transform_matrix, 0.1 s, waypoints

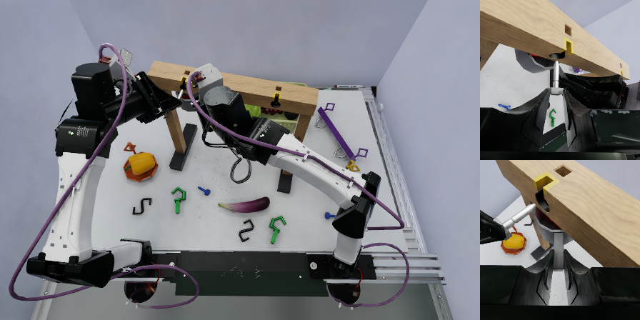R 331 113 358, 82 51 -27, 53 -84 4, 14. L 308 179 405, 78 -53 -34, -17 -70 70, 22. Camera -172 21 944, 51 -1 -86, 0 -100 1
right matrix: 0.212 0.535 0.818 0.331 0.177 -0.844 0.506 0.113 0.961 0.038 -0.274 0.358; gripper: 0.014
left matrix: 0.608 -0.167 0.776 0.308 0.483 -0.698 -0.529 0.179 0.630 0.696 -0.344 0.405; gripper: 0.022

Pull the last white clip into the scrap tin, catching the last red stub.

right matrix: 0.209 0.538 0.817 0.330 0.177 -0.842 0.509 0.113 0.962 0.039 -0.271 0.357; gripper: 0.000
left matrix: 0.622 -0.164 0.766 0.306 0.482 -0.690 -0.539 0.178 0.617 0.705 -0.350 0.404; gripper: 0.016
